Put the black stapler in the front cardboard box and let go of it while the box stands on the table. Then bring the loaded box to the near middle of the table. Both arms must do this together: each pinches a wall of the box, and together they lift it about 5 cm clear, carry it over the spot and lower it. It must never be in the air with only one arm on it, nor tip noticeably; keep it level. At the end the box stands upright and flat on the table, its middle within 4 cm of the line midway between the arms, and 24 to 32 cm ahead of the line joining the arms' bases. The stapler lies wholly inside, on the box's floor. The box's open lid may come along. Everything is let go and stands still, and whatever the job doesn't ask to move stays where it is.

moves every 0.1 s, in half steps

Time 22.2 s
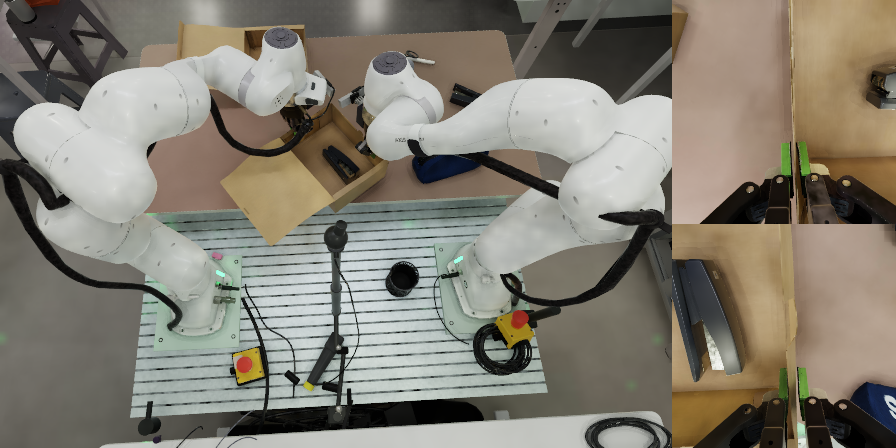C569 R524755400500600500577500564008e603636328 L470755416500600499565500424004e406637329

R498518500 L500518502
R498508500 L500508502
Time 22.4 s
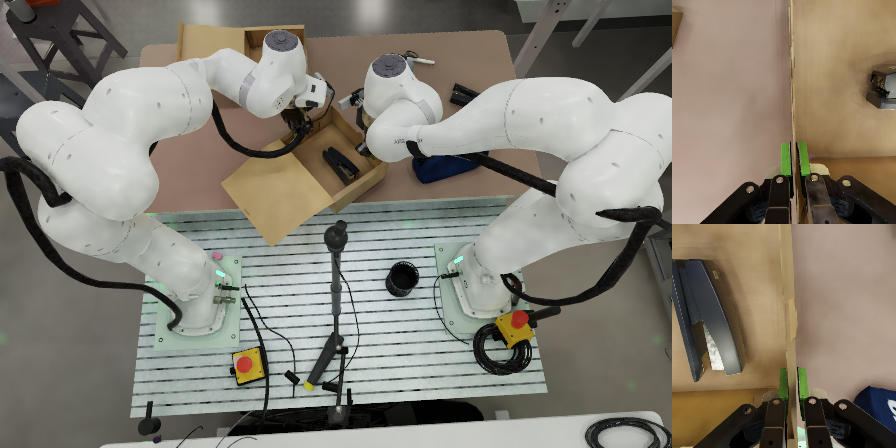C569 R524757400500600500577500564008e602636329 L470757416499600499565500424004e406638330

R498508500 L500508502
R498510500 L500512502
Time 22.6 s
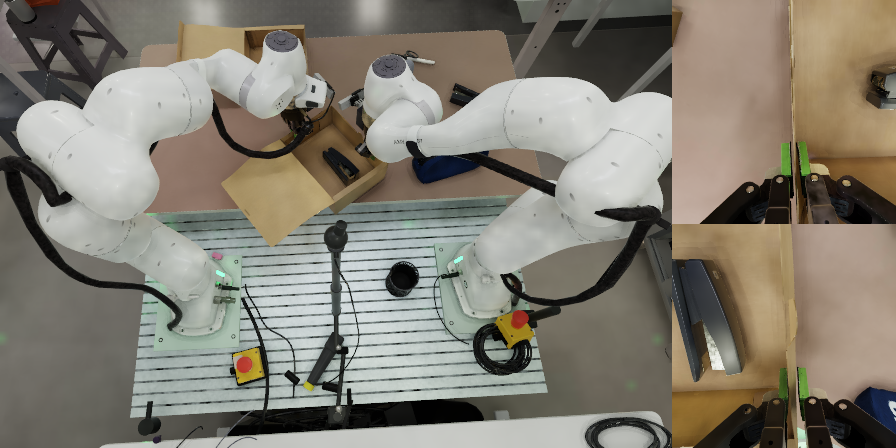C569 R524757400500600500577500564008e602636329 L470757416499600499565500424004e406638330

R498516500 L500516502
R498510500 L500510502
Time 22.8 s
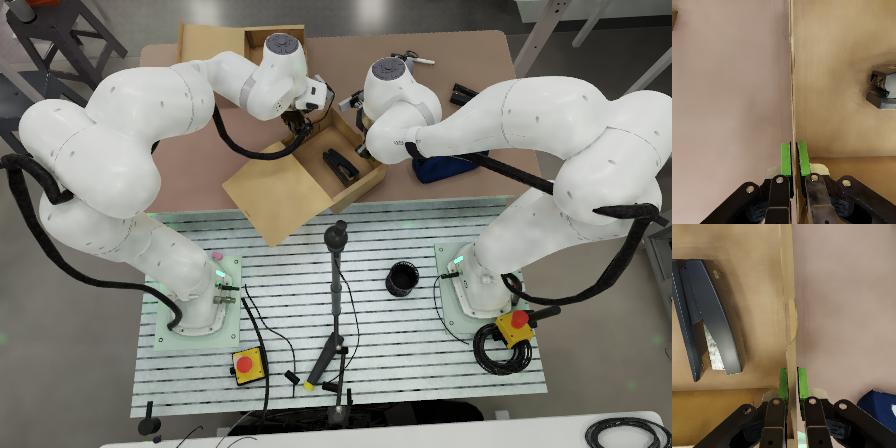C569 R524758400500600500577500564008e601636330 L470758416499600499565500424004e407638331

hold
hold
hold
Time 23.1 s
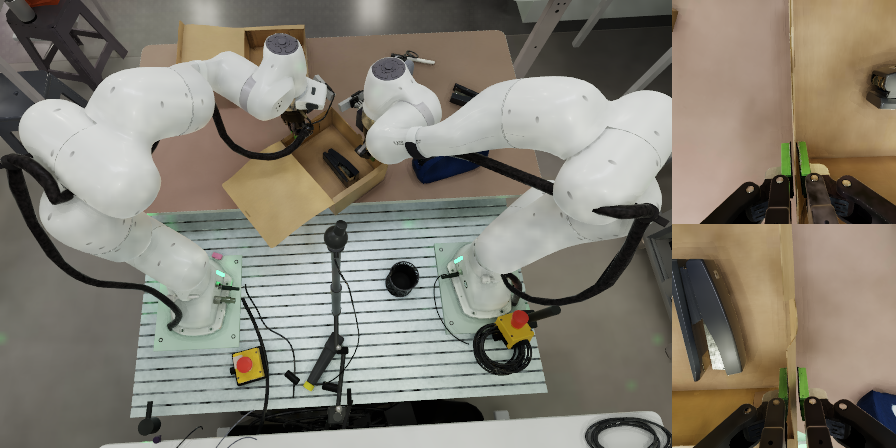C569 R524758400500600500577500564008e601636330 L470759416499600499565500424004e407638331

R500502500500500500530 L500502502500500500534
R500502500500500500530 L500502502500500500534
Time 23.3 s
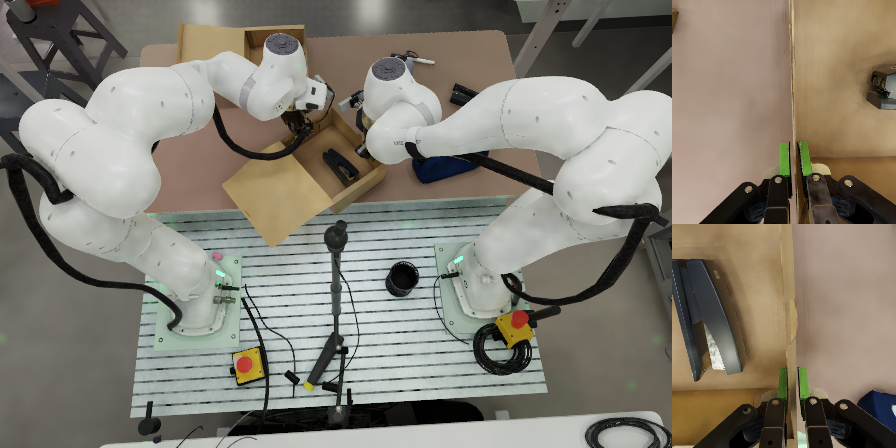C569 R524759400500600500577500564013e601636330 L470759416500600500565500424011e407638331

R500502500500500500529 L500500500500500500532
R500498500500500500520 L498496498500500500523
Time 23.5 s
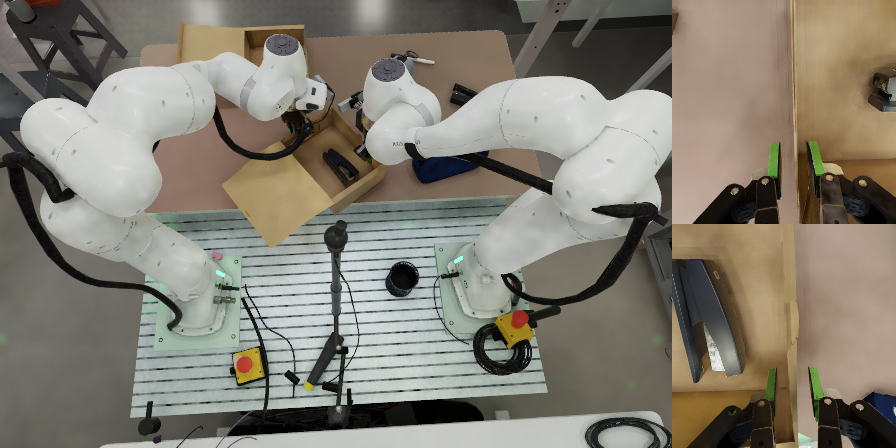C569 R524759400500600500577500564032e601636330 L470759417500600500565500424027e407638331

R500474500500500500510 L498474498500500500515
R502454500 L498454498500500500507
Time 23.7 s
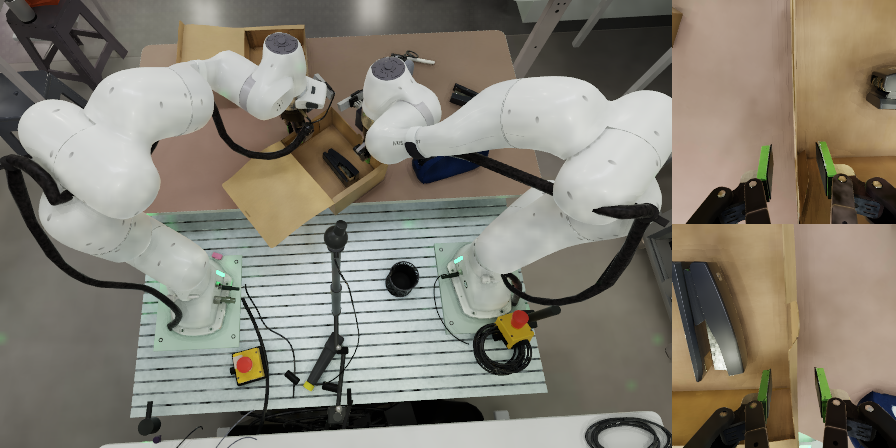C569 R523757400500600500577500564038e602636329 L470756417500600500565500424038e406638330

R504420498 L500422498
R504404498 L500404496
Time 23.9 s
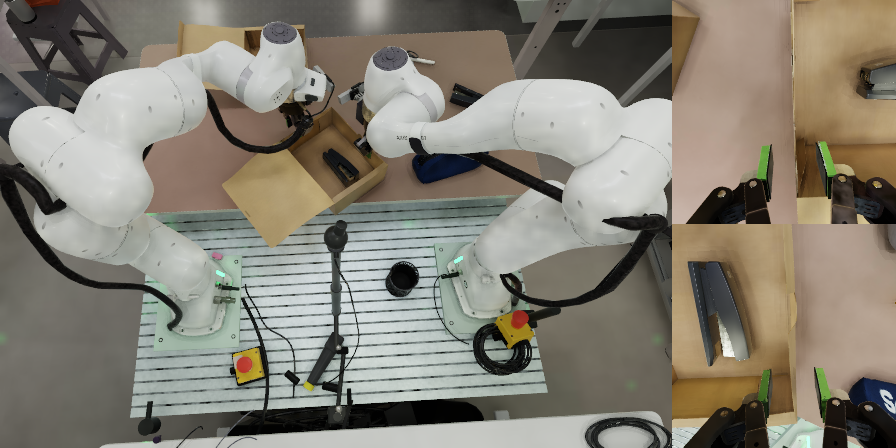C569 R523751400500600500577500564038e604636326 L470751417500600501565501424038e405637327

R502410498 L498412496
R504428498 L498430498
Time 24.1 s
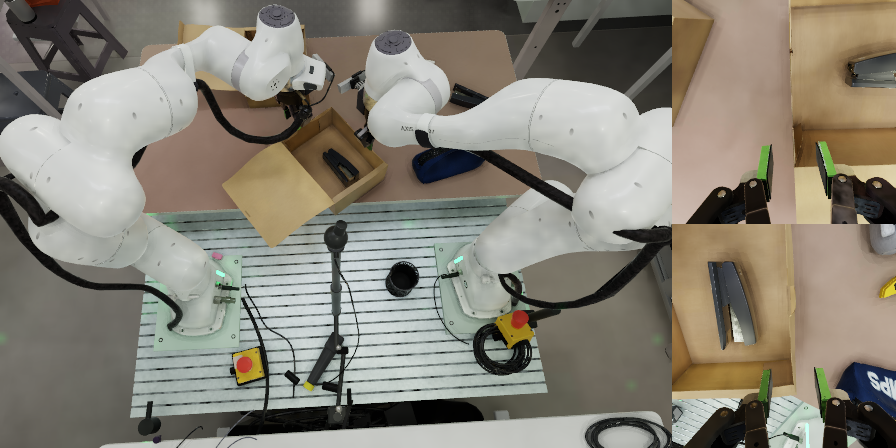C569 R523739400500600500577500564038e608637322 L470739416500600501565501424038e402637323

R504468498 L500470498
R504490498 L502492498
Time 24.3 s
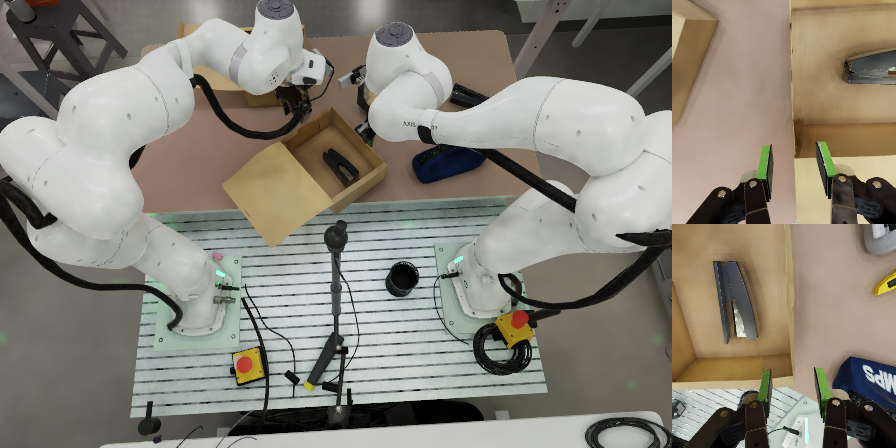C569 R524736400500600500577500564038e609637322 L470736417499600500565501424038e402637323

L500504498
hold
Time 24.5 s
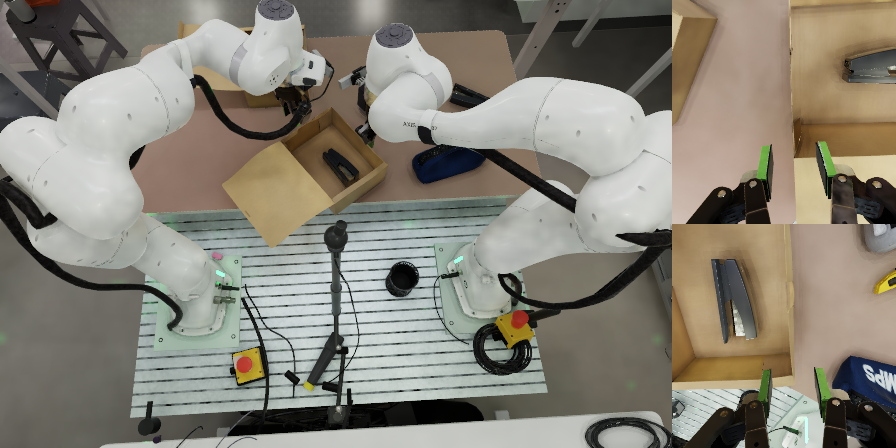C569 R524737400500600500577500564038e609637322 L470736416499600500565501424038e402637323

hold
hold
